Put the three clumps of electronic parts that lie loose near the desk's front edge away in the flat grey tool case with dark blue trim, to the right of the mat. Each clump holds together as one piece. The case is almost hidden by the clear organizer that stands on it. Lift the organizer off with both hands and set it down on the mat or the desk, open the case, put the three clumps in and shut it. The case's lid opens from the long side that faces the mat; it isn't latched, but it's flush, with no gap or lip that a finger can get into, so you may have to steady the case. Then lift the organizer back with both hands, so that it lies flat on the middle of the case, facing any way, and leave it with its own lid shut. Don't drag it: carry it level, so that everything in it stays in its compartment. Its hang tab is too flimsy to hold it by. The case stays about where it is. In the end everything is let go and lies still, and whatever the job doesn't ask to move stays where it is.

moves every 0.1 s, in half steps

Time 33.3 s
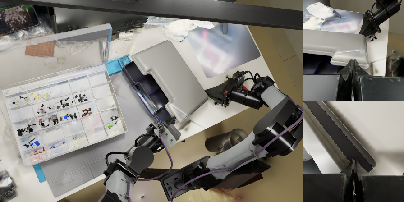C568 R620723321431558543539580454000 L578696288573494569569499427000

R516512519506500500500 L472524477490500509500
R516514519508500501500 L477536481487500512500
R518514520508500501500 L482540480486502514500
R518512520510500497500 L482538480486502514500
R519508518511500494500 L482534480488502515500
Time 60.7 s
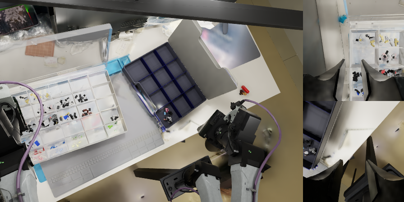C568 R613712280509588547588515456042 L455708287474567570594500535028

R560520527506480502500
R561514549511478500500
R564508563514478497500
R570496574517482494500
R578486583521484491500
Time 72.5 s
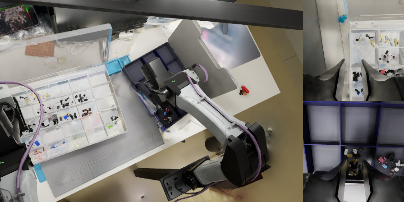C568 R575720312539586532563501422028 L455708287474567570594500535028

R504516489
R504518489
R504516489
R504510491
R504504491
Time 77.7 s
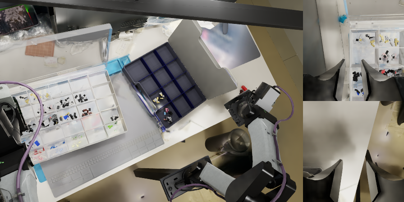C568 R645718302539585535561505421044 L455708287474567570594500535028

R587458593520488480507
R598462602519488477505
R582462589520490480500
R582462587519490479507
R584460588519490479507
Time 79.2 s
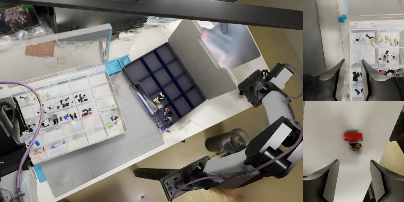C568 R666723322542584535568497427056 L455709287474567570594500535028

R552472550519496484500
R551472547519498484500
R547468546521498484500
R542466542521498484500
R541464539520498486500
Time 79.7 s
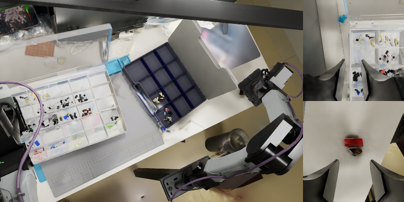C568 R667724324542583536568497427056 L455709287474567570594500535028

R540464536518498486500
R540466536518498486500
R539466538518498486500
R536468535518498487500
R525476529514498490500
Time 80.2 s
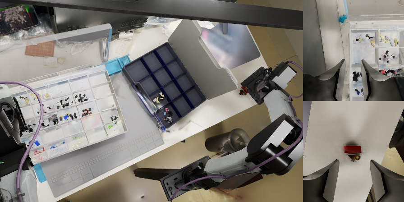C568 R671721326545580540569497427056 L455709287474567570594500535028

R516484521511498494500
R506492513506500496500
R502496507
hold
hold
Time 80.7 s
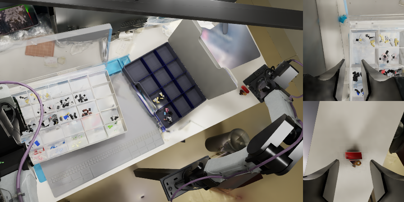C568 R673720328547577543569498428056 L455709287474567570594500535028

hold
R499518502
R501532503
R500534500
R497536497
R495536492
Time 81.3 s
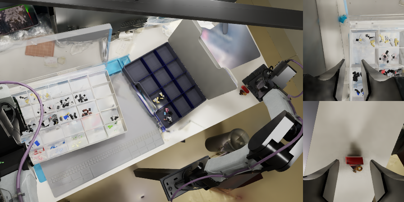C568 R674722330548576544569499428056 L455709287474567570594500535028

R494540489
R490538486
R490536486
R490532486
R491536484
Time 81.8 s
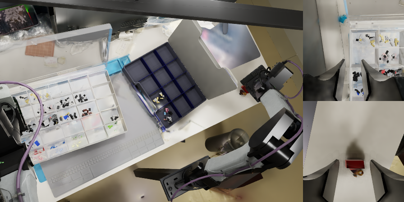C568 R674726331548575545569499428056 L455709287474567570594500535028

R489540483496500505500
R487538482494500504500
R487530484494500504500
R487524484
R489520485
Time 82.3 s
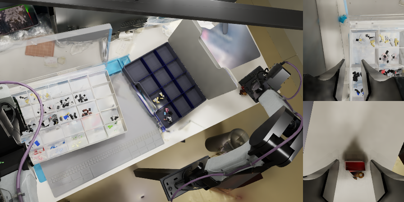C568 R674728331548576544569499428056 L455709287474567570594500535028

R489520485
R487522484
R487520484
R489518485
R494512489
R496506494
R497504497
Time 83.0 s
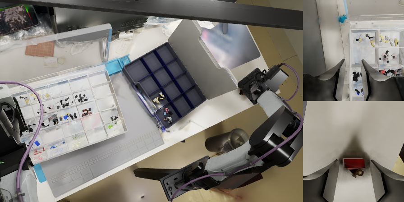C568 R673731329547577543569498428056 L455709287474567570594500535028

R499502497
hold
hold
hold
R500500500500500500460
R500500500500500500460
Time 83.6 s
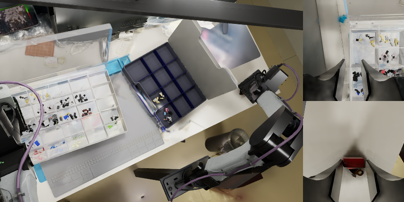C568 R673731329547577543569498428039 L455709287474567570594500535028

R500500500500500500460
R500500500500500500464
R500500500500500500464
R500500500500500500464
R498466499
R498430499
R480402486506492502490
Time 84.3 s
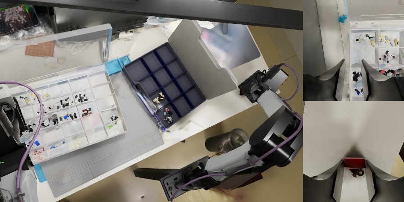C568 R672730328546579542569498428037 L455709287474567570594500535028

R461374472512486502490
R441380463521476502490
R425414450522470504490
R418460439516468508490
R417476443515464510490
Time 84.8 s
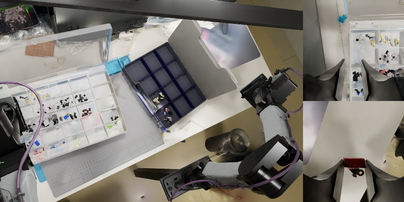C568 R661715320538574555577507437037 L455709287474567570594500535028

R418468452521464508490
R422456457524462505490
R421452461526462504490
R419458460525460503490
R410466455522460504490
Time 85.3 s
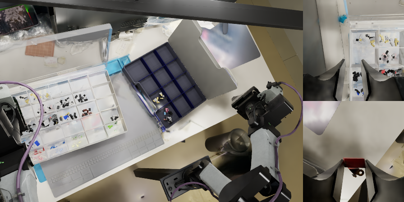C568 R647711310524567570587517454037 L455709287474567570594500535028

R431476467516468504490
R429482469512468502490
R423486466511466500490
R408490454511462500490
R424488465511468500490
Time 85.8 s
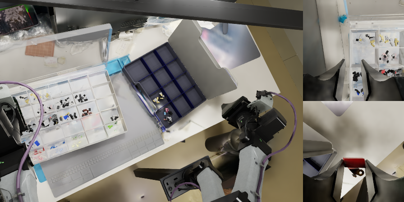C568 R635709303512561578594520471037 L455709287474567570594500535028

R423492466510468497490
R415500464505466498490
R403504457504462495490
R418500467504466495490
R415504470501466496490
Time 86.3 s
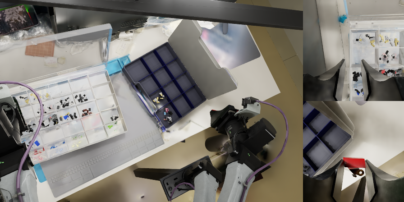C568 R622708297502557582598516487037 L455709287474567570594500535028

R409510470500464496490
R397514467500460496490
R399512479497462492490
R408510495494468489490
R419512505492474488490
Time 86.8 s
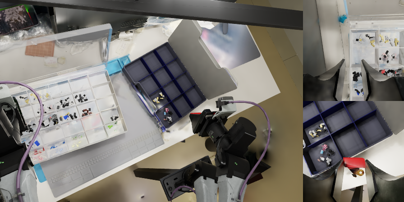C568 R601710294478557579598511519037 L455709287474567570594500535028

R436508523492482488490
R449500545494488487490
R450486564499488487490
R466464566511494489490
R462444582520494493490
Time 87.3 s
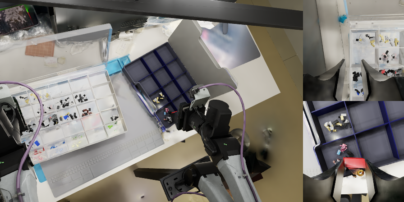C568 R588717297471571564594508533037 L455709287474567570594500535028

R453448583517490494490
R438450590514482492490
R451454578515486495490
R451456573513486494490
R445450577515482495490
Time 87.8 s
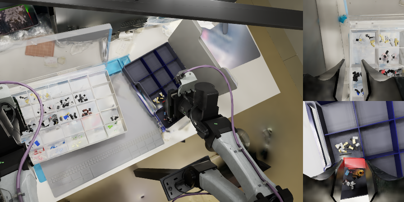C568 R579716307468575558590506543037 L455709287474567570594500535028

R431454585512476492490
R446460569511480494490
R445468565509478493490
R446472563509478493490
R442476563505476491490
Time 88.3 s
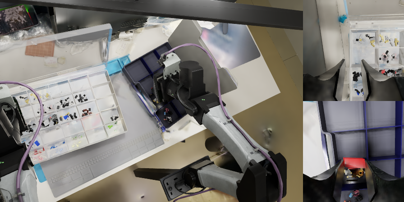C568 R568715319464577552584503554037 L455709287474567570594500535028

R454478547507480494490
R472490530506486496490
R484502513505490498490
R485510511505492498490
R484508513506492500490
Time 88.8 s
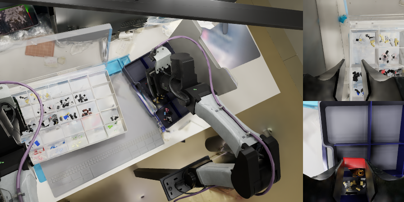C568 R564718323464579549581501559037 L455709287474567570594500535028

R485504511508494501490
R488504508508494501490
R489504506508494501490
R491508507506496500490
R489510506506496500490
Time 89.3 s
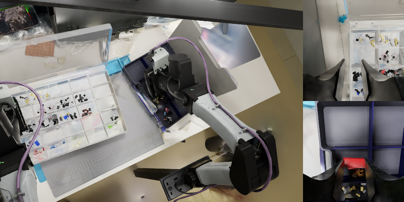C568 R564721324463579550581500559037 L455709287474567570594500535028

R490508505506496500490
R492500505506496500490
R491494507508496501490
R493490508508496501490
R493492506506496500490
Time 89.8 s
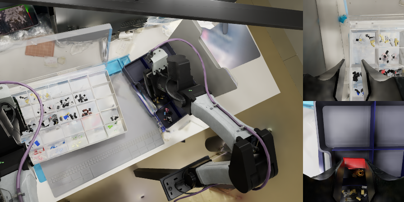C568 R563723324463578550581500559037 L455709287474567570594500535028

R494492504506496500490
R494492504504496501490
R495492502
R497494503
R497494501
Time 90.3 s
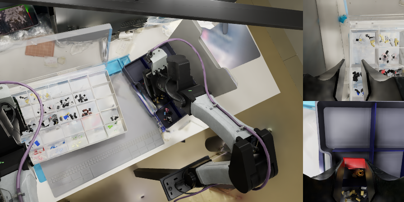C568 R563723324463578550580499560037 L455709287474567570594500535028

R497494501
R497494501
R497494501
R496494500
R497494501
R497494501
R497494501
R497494501
R499494502
R499496502
R499494502502500501514
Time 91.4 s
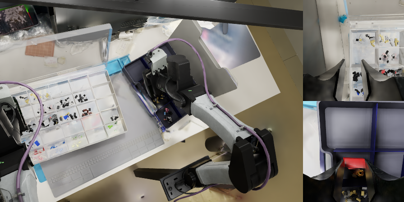C568 R563723324462578550579500561037 L455709287474567570594500535028

R499494502502500501508
R499482502502502501507
R499472502
R499444502
R501422498
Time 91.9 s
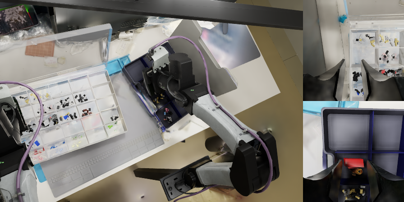C568 R562717326461575553579499561045 L455709287474567570594500535028

R535416475497502501493
R572424451495504502493
R592450432491504501488
R597472432489504500492
R584500425484500498495
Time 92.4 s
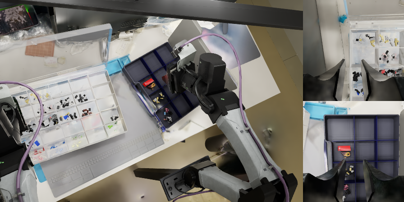C568 R573696322459568561582497558031 L455709287474567570594500535028

R557524434480498497500
R554518437479498498492
R558510438482498502492
R574498436486500503495
R554502443487498501500
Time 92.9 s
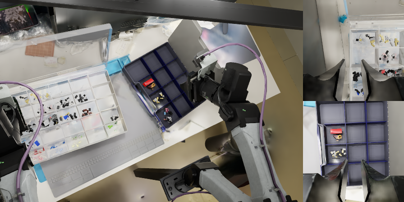C568 R587692315460568562584499555023 L455709287474567570594500535028

R545500442486496503493
R548498441485496505493
R564486439489498506495
R544482451492496505500
R536476451493492506493
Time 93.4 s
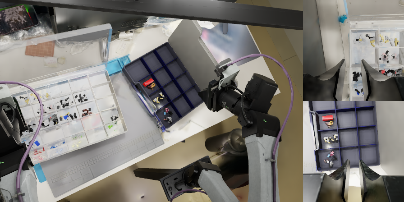C568 R598687308461567563585500553015 L455709287474567570594500535028

R537478448492492510493
R554474442492496510500
R536482450492494510500
R527480451491490512500
R530482449491490514500
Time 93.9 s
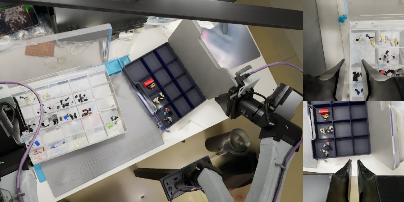C568 R610680303461565565586500552010 L455709287474567570594500535028

R550476446492494516500
R528488455490492515500
R522494476489490517490
R525498497489488517490
R550494510491492518500
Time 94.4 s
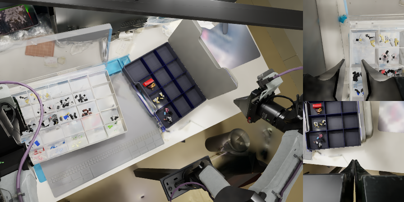C568 R623675301461565565585500552000 L455709287474567570594500535028

R558498522492496516500
R551500528492494516500
R547500535492494516500
R529504520492496516500
R499508530489498517500
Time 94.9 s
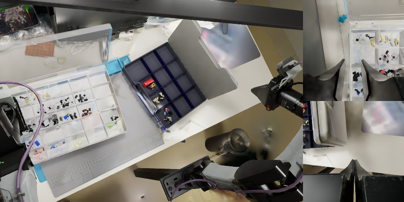C568 R636673310460565565584499554000 L455709287474567570594500535028

R471508542489500517500
R465504557489500517500
R449510555490504515500
R442518546489508513500
R438522534489508511500
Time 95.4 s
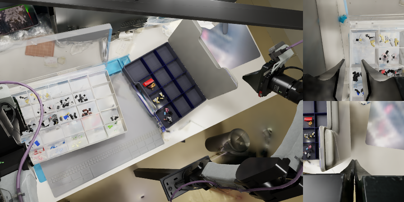C568 R626672320454563563582503557000 L455709287474567570594500535028

R434524500488510508500
R435518473492512505500
R440518460492512503500
R437520452492510503500
R435530452490508505500
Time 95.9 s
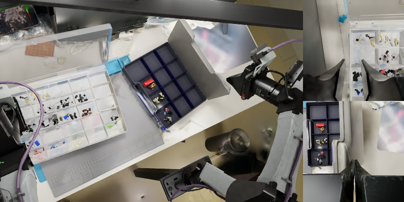C568 R612673316454562564582503557000 L455709287474567570594500535028

R439538451487508506500
R441546452485508505500
R444552451487510506500
R447556454487510506500
R451562456488510504500
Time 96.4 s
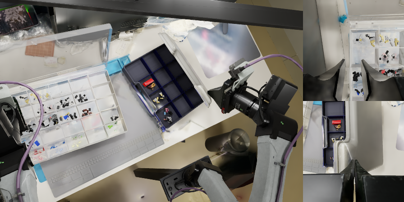C568 R598678306452562563582504558000 L455709287474567570594500535028

R455566461489512502500
R460568465489512502500
R465574468489512500500
R468578473491514501500
R472578477492514499500
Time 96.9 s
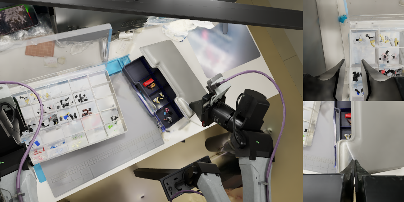C568 R587690297451562561581506559000 L455709287474567570594500535028

R477582481492514499500
R482584487494516500500
R484582492496516499500
R489580496496514499500
R493576502499514497500
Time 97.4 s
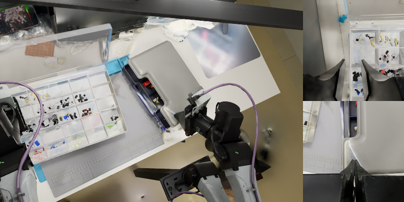C568 R581704291451564559581508558000 L455709287474567570594500535028

R498574506499514497500
R500572504501514498500
R505546510501514498500
R508524512503512499500
R506474507497512497514
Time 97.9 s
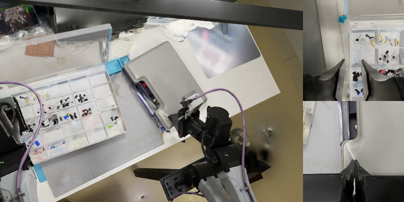C568 R579711292452562562582507557001 L455709287474567570594500535028

R502428507495510496505
R474420512492512493507
R453444516487516489500
R441494510474522484505
R474522507474528484500
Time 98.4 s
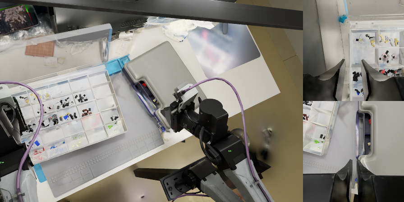C568 R566697293450564559580507560007 L455709287474567570594500535028

R478518519480534484507
R469510525487534484507
R446504531487530484500
R460508527490528486500
R466512528490530486507
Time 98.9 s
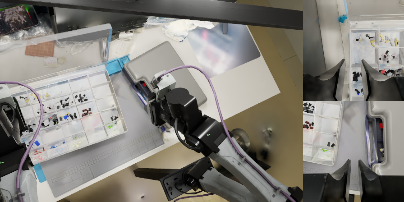C568 R555699296460573556585507552015 L455709287474567570594500535028

R459504529492530486507
R440502533491528484505
R458512525491524484500
R466528521490526481507
R471534519488526481507
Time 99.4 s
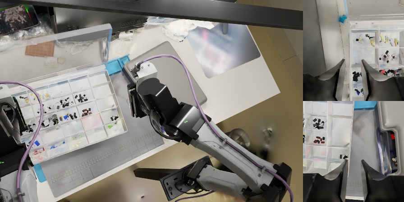C568 R541697301467576556589507545025 L455709287474567570594500535028

R464534523489524479500
R475534516491520479500
R498542510494518483500
R515548506496514483500
R521554506498512484500
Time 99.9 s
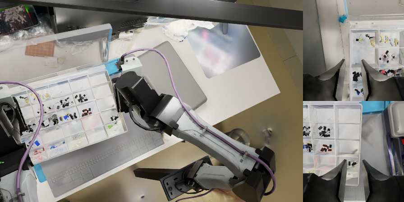C568 R533700303471579554592506540027 L455709287474567570594500535028

R519558505498512484500
R519560507498510484500
R517558506499510487500
R514554508499510487500
R514554508501510487500
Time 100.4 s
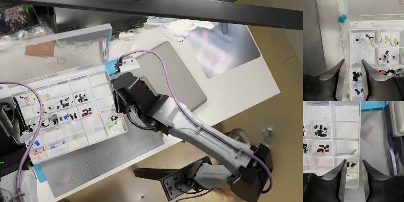C568 R533704303473580553592505539027 L455709287474567570594500535028

R514552509501510487500
R517548506501508487500
R517540506501508487500
R518536505501508487500
R518536505501508487500
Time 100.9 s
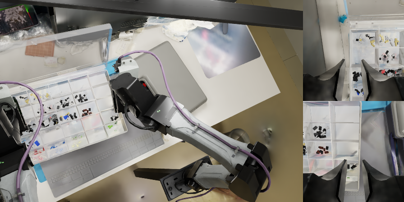C568 R533706304473580554592505538027 L455709287474567570594500535028

R518536505501508487500
R519536505501508487500
R518532503498508489500
R512520502498506493500
R506506502
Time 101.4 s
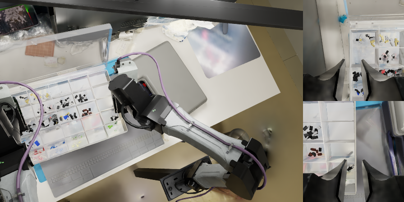C568 R535710304479581554593500535027 L455709287474567570594500535028

hold
hold
hold
hold
R497520501500496500500 L498516495
R495538502501494498500 L497534490500496500500
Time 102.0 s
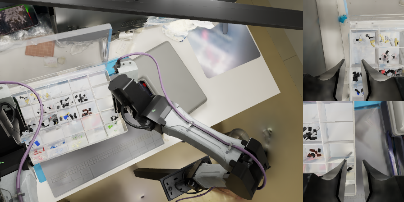C568 R535711304480581555594500535027 L455709287474567570594500535028

R493550506 L497548492
R490548509 L493552495
R488528510503494503500 L490536503
R486518514505496504500 L488528510504496501500
R485514518505496504500 L487522512506496502500
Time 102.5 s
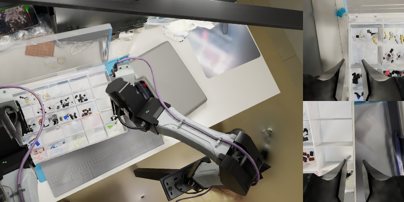C568 R535719305481582554594499535027 L455716286474568569594500535028

R487518517503496503500 L487524512
R493514512 L489522506
R496512511 L490520505
R493512512 L492520505
R493516512 L492524505
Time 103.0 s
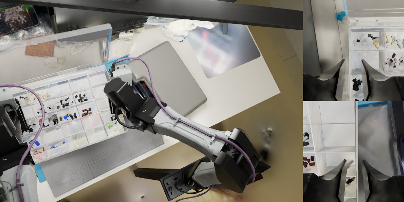C568 R533722306480581555593499536027 L454718288474567570594500535028

R496520511 L492528505
R498516510 L492522503
R498508510 L493516502
R498502510 L494512500
R499502508 L494510500
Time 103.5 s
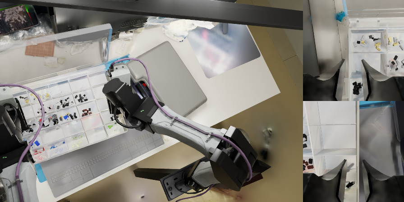C568 R533724306480581555593499536027 L454720289474567570594500535028

R499502508 L494512498
R500502506 L497512497
R500502506 L497510497
L496504499
R496500499
